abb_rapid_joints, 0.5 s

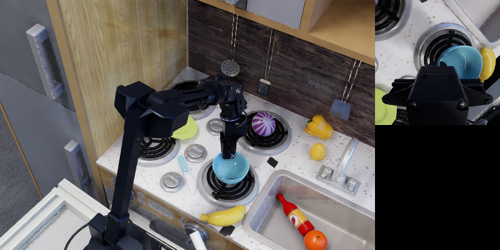R joints -1 18 12 -10 67 50, 319 -30 67, -17 -16 -97, -71 -67 23, 4. Camera -228 -323 874, 52 38 -76, 59 -81 0
MoveAbsJ [-1.2,18.4,12.1,-9.6,67.0,50.1], vmax, fine, tool0;
g_MoveTo 4.4;

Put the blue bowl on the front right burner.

MoveAbsJ [-1.0,20.4,13.3,-9.7,64.2,50.7], vmax, fine, tool0;
g_MoveTo 0.0;
